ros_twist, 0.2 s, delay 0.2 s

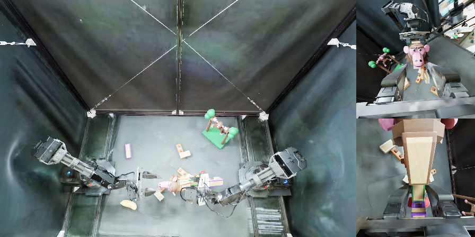R -47 -73 171, 45 55 -71, 87 -7 49, 31. L -67 85 234, 1 -99 -17, -86 8 -50, 51. Camera -223 8 1241, 45 -1 -89, 1 -100 2

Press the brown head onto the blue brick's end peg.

right_twist: {linear: {x: 0.081, y: -0.078, z: 0.094}, angular: {x: 0.01, y: -0.05, z: -0.22}}
right_gripper: {position: 0.000}
left_twist: {linear: {x: -0.127, y: 0.007, z: 0.009}, angular: {x: 0.16, y: -0.46, z: -0.58}}
left_gripper: {position: 0.051}
